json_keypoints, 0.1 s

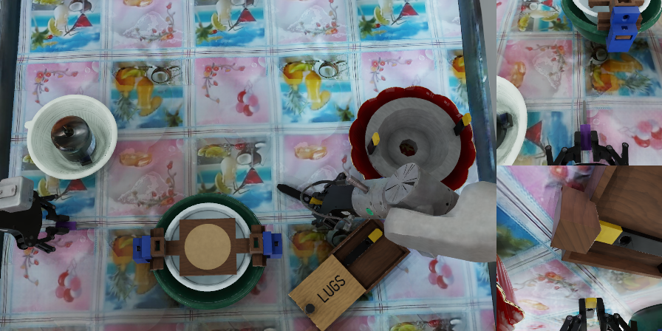R 397 -100 29, 21 42 -88, -89 46 1, 13. L 371 317 31, 0 -71 -70, -100 -2 2, 13. Camera 130 21 1089, 30 -1 -95, -3 -100 0
{"right": {"points": [371.7, -150.7, 134.7, 411.3, -107.5, 28.7, 381.7, -92.4, 29.0]}, "left": {"points": [371.2, 402.7, 115.1, 354.6, 317.1, 31.1, 387.5, 317.7, 30.4]}}

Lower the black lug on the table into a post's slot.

{"right": {"points": [367.8, -129.9, 188.9, 403.8, -91.7, 80.5, 387.0, -80.9, 80.6]}, "left": {"points": [351.6, 377.1, 152.5, 343.0, 290.6, 69.2, 363.0, 291.0, 69.1]}}
